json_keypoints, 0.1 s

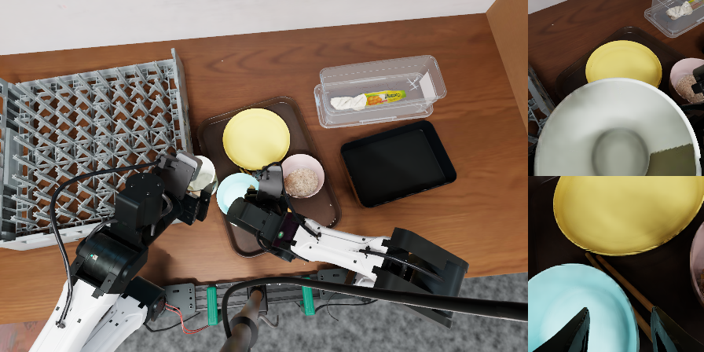R 241 -29 74, 70 12 -70, -5 -97 -22, 39. L 236 97 236, 66 -44 -61, -55 -84 0, 74. Camera 20 -27 906, 29 -2 -96, -10 -100 -1
{"right": {"points": [156.3, -43.6, 158.3, 242.3, -0.5, 80.8, 239.4, -57.7, 68.1]}, "left": {"points": [155.8, 148.9, 308.9, 209.7, 57.3, 236.1, 261.3, 135.8, 236.1]}}

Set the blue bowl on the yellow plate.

{"right": {"points": [157.1, -44.5, 144.1, 243.1, -2.9, 65.9, 240.3, -59.5, 54.2]}, "left": {"points": [155.6, 149.1, 308.6, 220.6, 74.2, 236.0, 250.1, 119.0, 236.0]}}
